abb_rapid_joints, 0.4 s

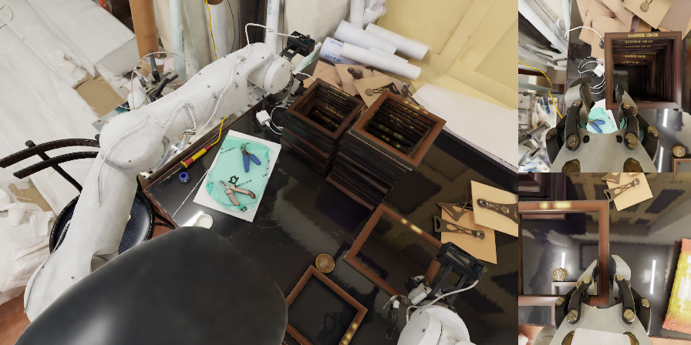R joints 92 -26 -68 -128 32 47 41, 435 -309 178, 67 -4 -74, -6 -100 1, 19. L joints -29 -69 16 -45 -19 19 -55, 719 217 229, 68 -3 -73, -3 -100 0, 39. Camera 148 -67 836, 39 29 -87, 59 -80 0
T_ROB_R: MoveAbsJ [91.6,-26.1,-68.5,-127.9,32.3,46.9,41.3], vmax, fine, tool0;
T_ROB_R: g_MoveTo 18.5;
T_ROB_L: MoveAbsJ [-29.1,-68.8,16.3,-44.6,-18.6,19.4,-54.7], vmax, fine, tool0;
T_ROB_L: g_MoveTo 39.5;

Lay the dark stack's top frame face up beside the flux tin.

T_ROB_R: MoveAbsJ [96.7,-17.0,-84.1,-130.1,21.6,43.6,38.5], vmax, fine, tool0;
T_ROB_R: g_MoveTo 0.0;
T_ROB_L: MoveAbsJ [-29.1,-68.8,16.3,-44.6,-18.6,19.5,-54.6], vmax, fine, tool0;
T_ROB_L: g_MoveTo 40.4;
